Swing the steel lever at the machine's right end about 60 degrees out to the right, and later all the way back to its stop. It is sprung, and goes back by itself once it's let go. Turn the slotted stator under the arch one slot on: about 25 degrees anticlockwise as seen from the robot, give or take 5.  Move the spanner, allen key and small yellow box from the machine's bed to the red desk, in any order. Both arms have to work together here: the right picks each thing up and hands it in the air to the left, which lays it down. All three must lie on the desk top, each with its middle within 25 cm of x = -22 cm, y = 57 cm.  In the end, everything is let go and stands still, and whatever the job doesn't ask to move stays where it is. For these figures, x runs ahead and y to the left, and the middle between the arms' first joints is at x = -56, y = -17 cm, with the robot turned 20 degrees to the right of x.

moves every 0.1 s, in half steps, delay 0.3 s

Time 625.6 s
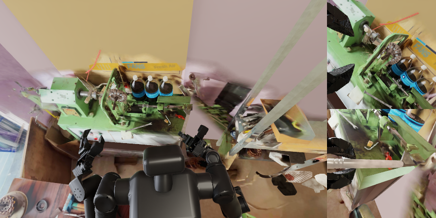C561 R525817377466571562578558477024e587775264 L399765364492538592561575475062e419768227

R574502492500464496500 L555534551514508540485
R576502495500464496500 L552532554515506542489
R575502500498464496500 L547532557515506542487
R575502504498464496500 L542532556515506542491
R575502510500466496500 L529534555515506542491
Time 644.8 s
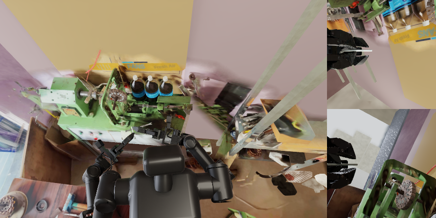C561 R454771368403495523506589544023e577779298 L451774361572466560495411455006e412776243

R594542566521500435507 L393552448473484518495e467446434
R587534571522498433508 L379554447465478525495
R585532571521498433505 L378552454461474527495
R584534574521498433507 L375550453459474527495
R583536572521498435505 L375550453459474527495
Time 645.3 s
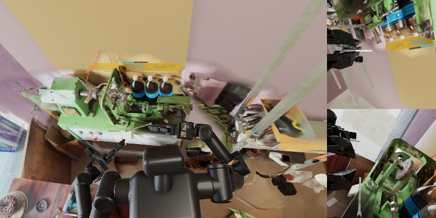C561 R478785379413543524549568555030e590768310 L428784350567487573511404473006e407767233

R583534572521498435507 L375548453461474527495
R582536570519498434505 L375548453460474525495
R558556563515498442505 L376550451459476525495
R531578554515498451500 L378550450461476527495
R507580527509498468500e468490528 L379548447463476526495e488468486
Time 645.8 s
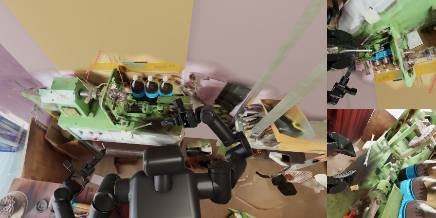C561 R498796394447578532574524563038e590756327 L400795340548524584532406509006e404756223

R491564510504498483500e481492516 L382548442462476524495e487472490
R496534506503498490500 L384548441462476524495
R498510501 L385550439464476523495
L390550437466478522495
L391550434466478522495
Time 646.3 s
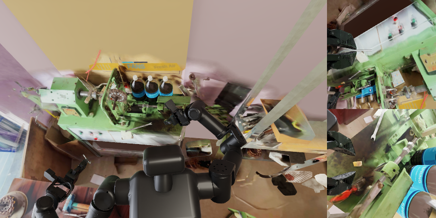C561 R501812401468587538576500565041e584752335 L370808327521561576546425548006e400747219

Re510486504 L394552431466478522495
Re511484506 L395552428465478521495
R506500504 L399552427467478520495
L399554427467480520495
L402556423467480520495
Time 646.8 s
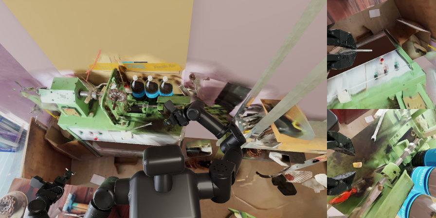C561 R501811401468587538576499565041e584751336 L339823308490584553544457578006e396743220

L402554428470480521495
L404554429469480519495
L408552432471480518495
L428538451477486513495e482522535
Re508490503 L453530465484490509495e488522529
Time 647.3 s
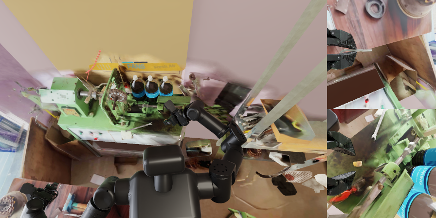C561 R501811402468587538576499565041e585750336 L316835290468591525535486593006e392743223

Re508490503 L477514490493494505495
L493506499
hold
hold
hold
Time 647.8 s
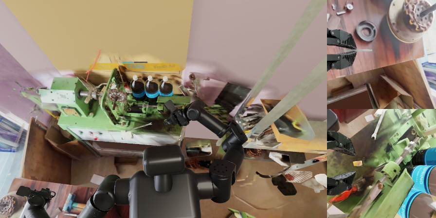C561 R501811402468587538576499565041e585749337 L305841282459591512527500596006e388747230

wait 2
R495518504498496501496 L494528502
R491536510498492501500 L491558504
R491550515500490500492 L493584505
R486554514500488500493 L491592506
R489548511499492498495 L498574505
R492540507 L502550504
R493528505 L502524504502500499517
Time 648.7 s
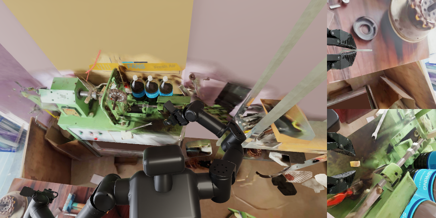C561 R499820404464586535571501571034e584749337 L302855282459590511528500596006e387750235

R496522502 L502508504502500499517
R499514498 L503502501499502498515
R499508498 L503502501499500498507
R499506498500500500479 L504472500
R500506500500500500479 L508442499
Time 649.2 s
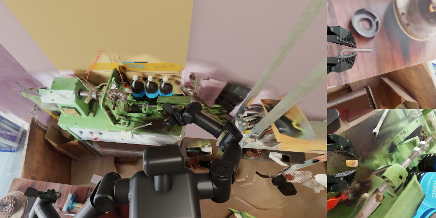C561 R498826406464587535570500571032e581750338 L302862283459591511528500596021e386753238

R501506497500500500484 L512402497503502501500
R501504497500500500494 L520380496503504501500e528472437
R506480493 L546386518514518503500e548478427
R511454489 L570404549530530505500
R505416485496502506500 L592430558535540505507
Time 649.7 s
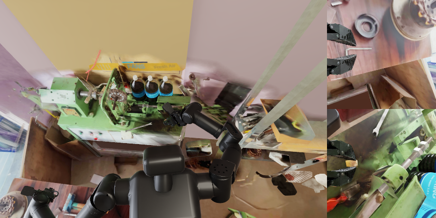C561 R498826405464587535570500571016e582749338 L307842284460591515531498595022e391748229

R499390481493504514506 L599444563536544505507
R474406474482508531500 L605450568538544502509
R453436465471510546500 L605450568538544502506
R447464455465510551500 L605452568538544504508e553500470
R449470454462512550500 L607456567538544504506e546508479
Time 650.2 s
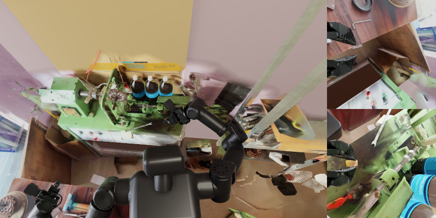C561 R493805398450583527570520569016e586748336 L330825302471577557563470572030e404745215

R446470453462512550500 L608456570539542501507
R444470453463510552500 L608456570539544501505
R446474451463510552500 L611458565538544502505
R444474452461510553500e487560451 L613458566538544502500
R440472449461510553500e476564447 L615458566539544501500
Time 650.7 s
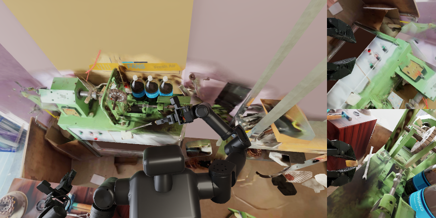C561 R479795387420560510556565551016e589754330 L354813319495553585584456532038e412746211

R439470449461510553500 L614460564539542501500
R438470448461510553500 L615462561539542501500
R438470448460510551500 L620462562539544501500
R441480450463508547500 L619464560539544501500
R443488456466506544500 L620462557539542501500
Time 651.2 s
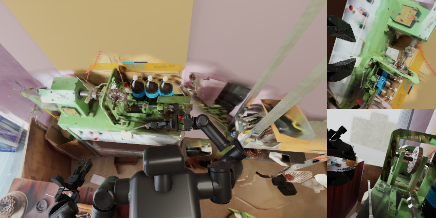C561 R464784376402518505519596521016e584767318 L383802335530521593588456481041e414754215

R455502469474504532500 L620462557539542501500
R465510477482504520500 L620462557539544501500
R484510492492502507500 L620462557540544503500
R493508494 L620460557540544503500
R500504500 L615462555539542501500
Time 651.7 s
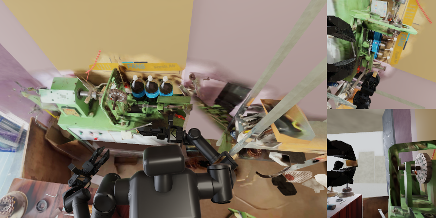C561 R452780367401487509486599497016e576777308 L417792350567490573570476433041e412768232

L610462553538540502500
L581472541529530501500
L552478528519520499500
L523490514508510499500
L509494507
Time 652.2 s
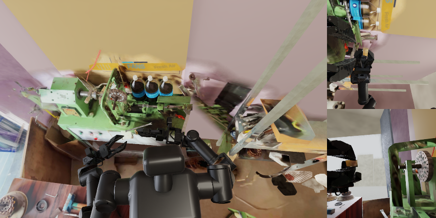C561 R451781367401486509486599496016e575777307 L441785360586475544545500411041e411778251

L500500500
hold
hold
hold
hold
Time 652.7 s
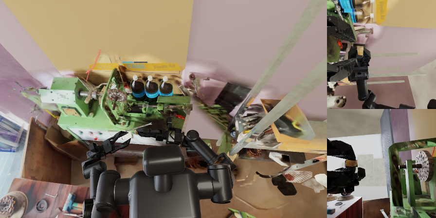C561 R451781367401486509486599496016e574778307 L444784362588473539541503409041e412781258

L516494507
L532490515
L546486518
L549484519
L538486515
L527490508
L512496504500500500479e493496499
L505498502500500500479e490496497
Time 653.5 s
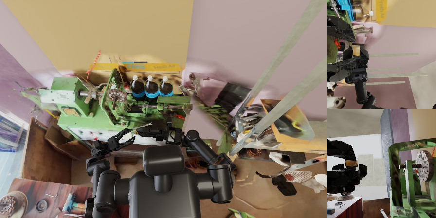C561 R451781367401486509486599496016e574778307 L453781366588473539541503409041e414782259

L502500499500500500483
L502502499499500498493
L500502500500500500495
L500500500500500500495
L502500499500500500495
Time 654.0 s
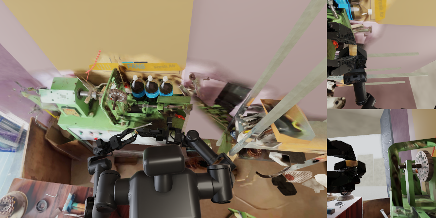C561 R451781367401486509486599496016e574778307 L454780367588473539541503409025e413781259

L502500499500500500505
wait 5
R500500500500500500518
R500500500500500500518
R500500500500500500514
R500500500500500500506
hold
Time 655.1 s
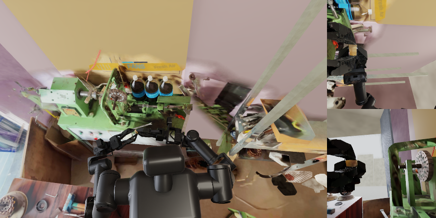C561 R451781367401486509486599496030e574778307 L454780366588473539541503409025e413781259

hold
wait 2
R529504497
R560510493
R570522508521494494500 L471510488
R562526520540484486500 L442518474497498499500
